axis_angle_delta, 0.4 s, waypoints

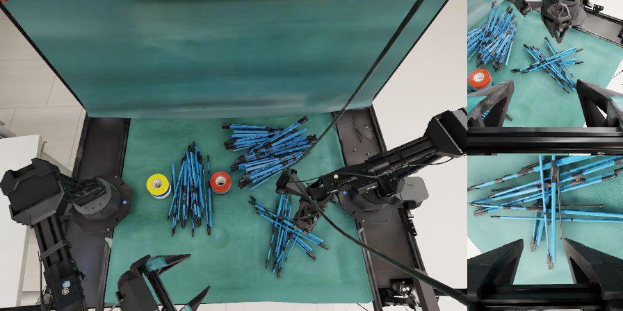R -105 -204 129, -19 13 -97, 80 -55 -23, 39. L -258 96 365, 49 -76 -43, -84 -55 1, 70. Camera -287 19 980, 43 -2 -90, -4 -100 0

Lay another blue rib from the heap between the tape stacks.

right position: -1.1 -2.5 -1.8; rotation: -0.79 -0.31 0.53 4.4; gripper: 3.9
left position: 0.0 0.0 0.0; rotation: 0.95 -0.29 0.12 0.1; gripper: 7.0
